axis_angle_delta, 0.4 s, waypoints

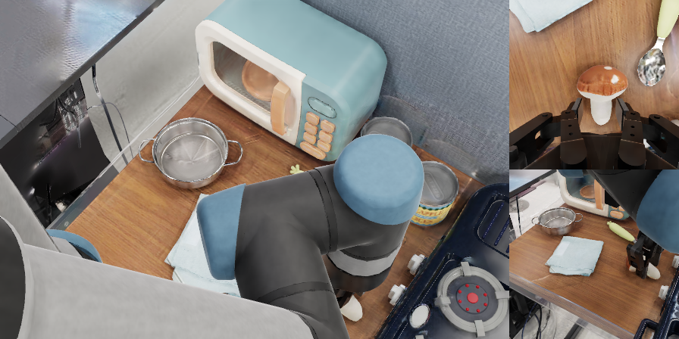R 327 -91 30, 0 0 -100, 98 -21 0, 40. Camera 19 -185 847, 41 30 -86, 59 -81 0

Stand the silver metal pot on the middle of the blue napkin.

position: 0.0 0.0 1.2; rotation: 0.29 -0.09 -0.95 0.7; gripper: 4.0
